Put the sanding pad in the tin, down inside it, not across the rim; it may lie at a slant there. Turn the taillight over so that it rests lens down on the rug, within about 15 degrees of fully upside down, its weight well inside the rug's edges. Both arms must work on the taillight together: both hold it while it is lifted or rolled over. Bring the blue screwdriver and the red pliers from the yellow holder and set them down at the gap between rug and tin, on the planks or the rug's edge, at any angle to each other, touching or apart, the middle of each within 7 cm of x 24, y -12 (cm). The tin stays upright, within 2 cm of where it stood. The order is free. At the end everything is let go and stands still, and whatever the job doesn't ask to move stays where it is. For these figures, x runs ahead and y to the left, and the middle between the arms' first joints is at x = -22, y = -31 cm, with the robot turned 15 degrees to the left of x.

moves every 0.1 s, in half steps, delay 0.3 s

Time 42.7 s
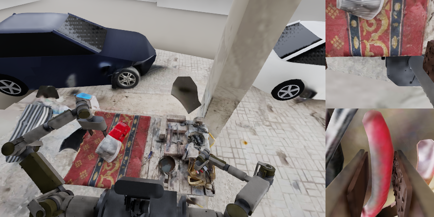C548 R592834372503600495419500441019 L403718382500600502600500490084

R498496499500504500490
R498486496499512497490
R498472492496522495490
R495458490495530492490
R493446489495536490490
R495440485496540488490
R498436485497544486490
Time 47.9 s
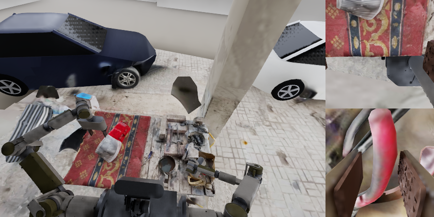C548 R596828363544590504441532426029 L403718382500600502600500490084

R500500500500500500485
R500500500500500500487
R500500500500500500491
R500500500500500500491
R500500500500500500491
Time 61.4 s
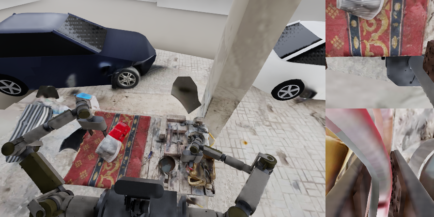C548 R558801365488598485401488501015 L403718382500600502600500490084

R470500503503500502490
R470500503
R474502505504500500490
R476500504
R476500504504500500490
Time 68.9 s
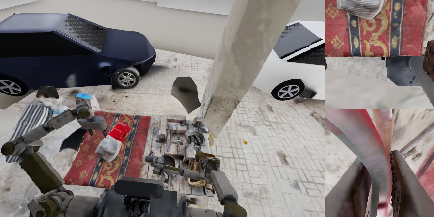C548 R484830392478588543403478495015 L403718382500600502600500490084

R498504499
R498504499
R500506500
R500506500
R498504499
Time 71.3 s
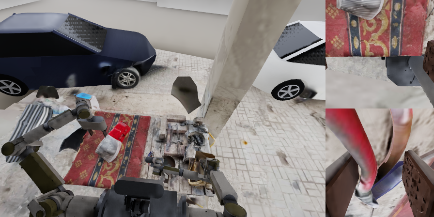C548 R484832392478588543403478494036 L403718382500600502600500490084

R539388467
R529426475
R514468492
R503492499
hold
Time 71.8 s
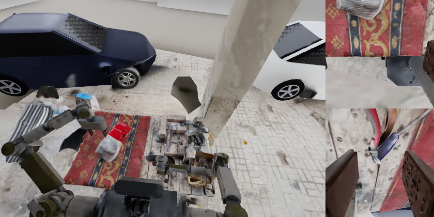C548 R490808385478588543403478495036 L403718382500600502600500490084

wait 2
L501508510499496497500
L501532538496482491500
L496568572491466480500
L481608601488452477500
L456646616485438479500
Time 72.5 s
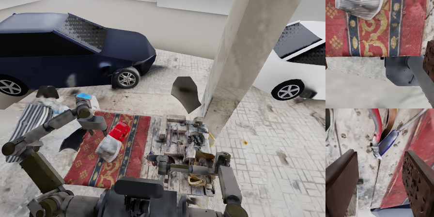C548 R491805384478587543403478495036 L403720384502600501600498493084

L423682615484430483500
L390712600485428491500
L360728572484430500500
L344724537486436508500
L349698506488446512500
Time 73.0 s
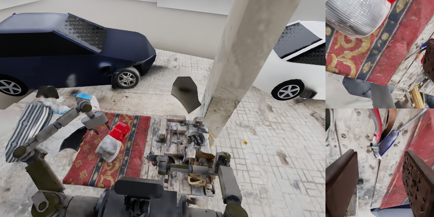C548 R491805384478587543403478495036 L392755412521598498588482545084

L372652488491460511500
L419590486495476509500
L468536490498490503500
L495508497
hold
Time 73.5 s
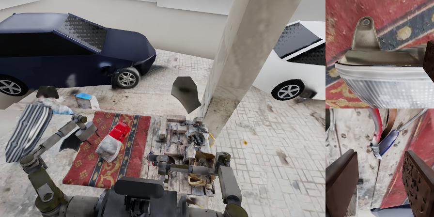C548 R491805384478587543403478495036 L357803419515599499557492582084

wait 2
L515554495
L541654475
L548676459
L529596468
L506522490
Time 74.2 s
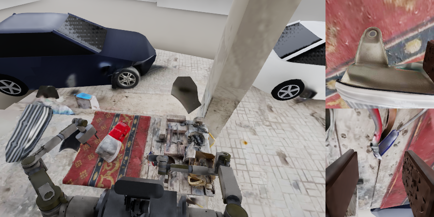C548 R491805384478587543403478495036 L358819418515599501554491584084

L500500500
hold
hold
L500500500500500500460
L500500500500500500460
L500500500500500500460
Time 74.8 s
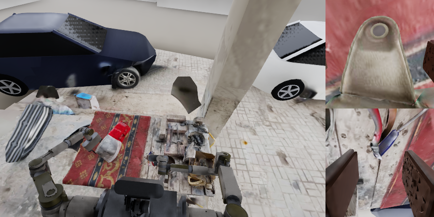C548 R491805384478587543403478495036 L362832414515599499555493584084

L500500500500500500460
L500500500500500500460
L500500500500500500460
hold
hold
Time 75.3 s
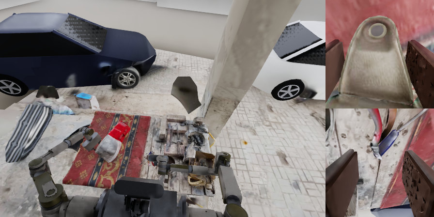C548 R491805384478587543403478495036 L362832414515599499554493584052

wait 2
R495504492488504509540 L501496498501502503490
R492506486475512515540 L502494497503504507490
R495502485472516516528 L509496489501510505490
R492498486472518516508 L517498480499518502490
R496498488476516513500 L520498479500524500490
R496498491480512509500 L518500478501522498490
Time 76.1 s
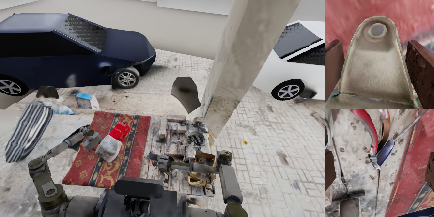C548 R490806381472591531405469506081 L362830413511599500556494583052

R496498491483510508500 L518500478501522498490
R498498496489508507500 L511500486500514500490
R499498495487508506500 L513500487500514500490
R496498491484510507500 L516500482500518500490
R496498491483512508500 L519500476500524500490
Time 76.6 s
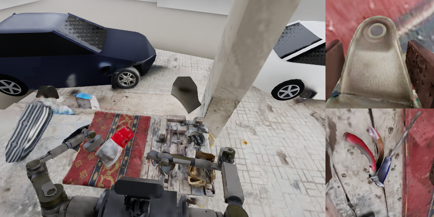C548 R489806378467592519410463522084 L366831408511599497569494572052

R497498493489508507500 L512500484500514500490
R500498493488508504500 L513500487500516500490
R497500489484512507500 L516500482500520500490
R496498491483512508500 L518500478500524500490
R499500495488508504500 L512500484500514500490
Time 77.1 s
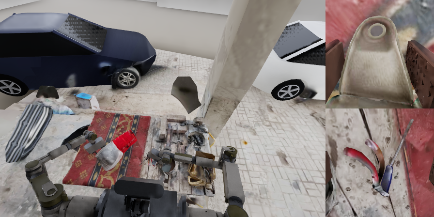C548 R488806375462592509415461536084 L370831403511599496579494561051

R499500495487508506500 L514500485501514498490
R496500491483510508500 L516500482501518498490
R498500492483512508500 L518500478500522500490
R497500493488508504500 L512500484500514500490
R500500493488510504500 L513500487500514500490
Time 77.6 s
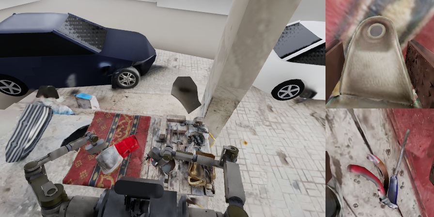C548 R487805372456590499422462549084 L374831398510599494589494546051

R496500491484512507500 L516500482500518500490
R497502489483512508500 L518500478500524500490
R497502493489508507500 L512500484500516500490
R500502493487508506500 L513500487500514500490
R496502491484510507500 L516500482500516500490
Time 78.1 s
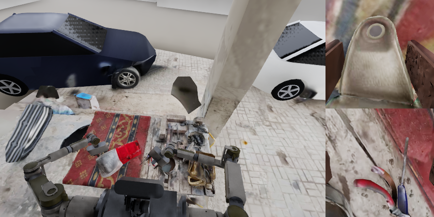C548 R486805370451587493429465560084 L378830394509599493594494534051

R496502491486510508500 L517500480501518498490
R498502492487510506500 L515500483501516498490
R499502495488508504500 L511500486500514500490
R499500495490508505500 L510500487500514500490
R497502493490508505500 L512500488500514500490
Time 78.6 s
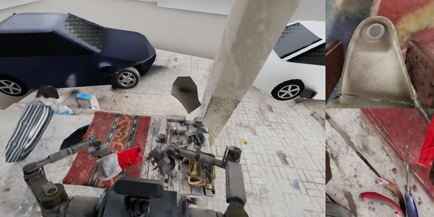C548 R485805368444582486437469571084 L382831389508599491598494519051

R499502495491506506500 L512500488500512500490
R498502496492506505500 L508500491500510500490
R500502496493506503500 L508500491500510500490
R498500496493504503500 L507500492500508500490
R499502497495504501500 L507500492500508500490
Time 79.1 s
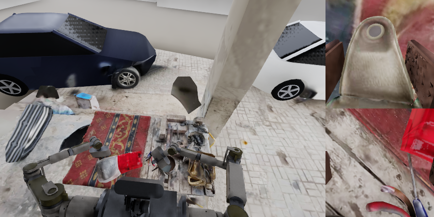C548 R484806367439578483444472578084 L384830386507599491599494509051

R499502497496504502500 L506500494500506500490
R499500497495504504500 L506500494501508498490
R499500497495502504500 L504500493500508500490
R499502497496502502500 L504500493
R499502497 L505500496500504500490
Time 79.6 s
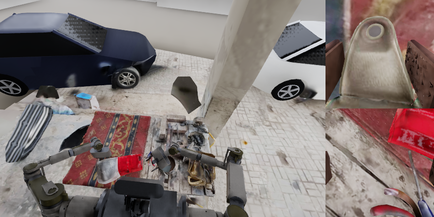C548 R484806366437575482447475581084 L386830385506599491600494503051

R499500497497502501500 L505500496
R498500499496504502500 L505500496501506498490
R498500499 L502500497501506498490
R499500497497502501500 L503502495
R499500497496502502500 L504502498500504500490
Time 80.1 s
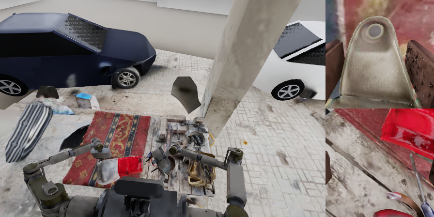C548 R483806365434573481450476583084 L387830383506599490600494499051

L505500496
R501502498497502501500 L503500495500506500490
R499502497496502502500 L502500497
L504500498500504500490
R498500499496504502500 L505500496500506500490
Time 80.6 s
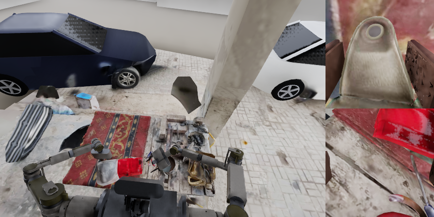C548 R483806365433572481452478585084 L387830382506599490600494496051

L502500497
hold
hold
hold
hold
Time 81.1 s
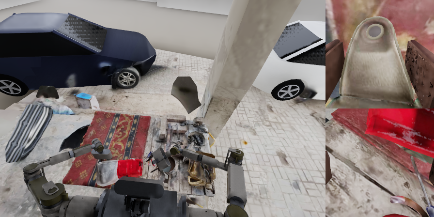C548 R483806365432571480453479586084 L388830382505599490600494493051

R499500495490506501500 L502502501500500500533
R499500490481512505500 L500504500500500500533
R499500490478514505500 L500492504500500500524
R498500492478514505500 L501480510
R496500495484510504500 L501476514
R498500496489508503500 L500476516
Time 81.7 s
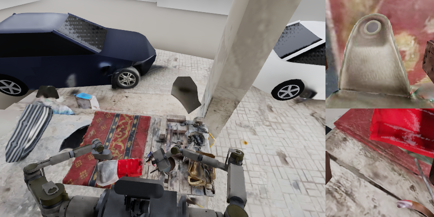C548 R483806363429567478459486590084 L388830382505599490600494492083

R499500497489506503500 L500474516
R499500497489506503500 L500474516
R498500499492506502500 L500480512
R499500497493506503500 L499482513
R499498497492506502500 L500480516
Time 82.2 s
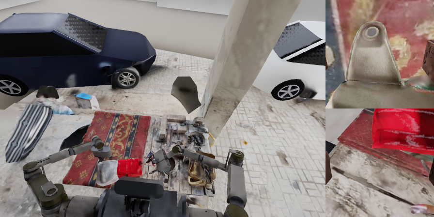C548 R482806362425561475468498595084 L388824385506599490599494492083

R499500497492506502500 L499476518
R498500496492506502500 L500476519
R499500497492506502500 L499478521
R498500496485508505500 L495492516510494495500
R497500493480512506500 L490504513521490489500
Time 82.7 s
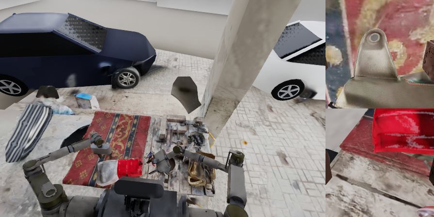C548 R481806361422558475472504596084 L388819388505599490599494492083

R495502492478516505500 L484506507524488487500
R497502493477516507500 L485502505524488487500
R498502492479514508500 L486500501524490487500
R498502492480514506500 L488498500523490486500
R496502491480516506500 L489496495521490485500
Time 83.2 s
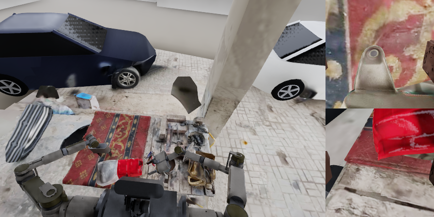C548 R480805359417550475482518597084 L387817393514599505599486496083

R495504492479516508500 L490496494521488485500
R496504491479516508500 L487498490521488485500
R496502491480516506500 L486500489522490483500
R498502492480516506500 L484502488520490482500
R496502491480518506500 L483502485519490481500
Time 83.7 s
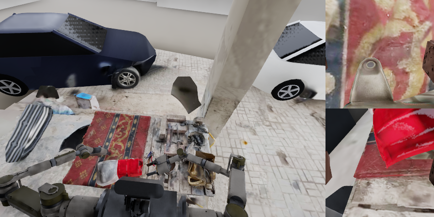C548 R479806357410538479494537593084 L386816393528591531595470500083

R496502491480518506500 L482502487517490480500
R498500492480516506500 L481506486515492479500
R498500492480516506500 L482506484513494478500
R498500492480518506500 L479506485515496476500
R498498492481518505500 L477502495513498478500
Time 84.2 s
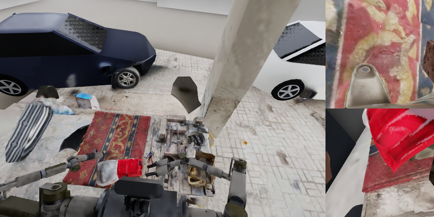C548 R478806356405530488506554584084 L384815391542576549587452500083

R499500495489510503500 L487506490504502486500
R500500493488508504500 L492508483505506484500
R499498495481514505500 L489500487507508476500
R498498492479516504500 L485502486507508476500
R496498491479516504500 L489502484506512475500
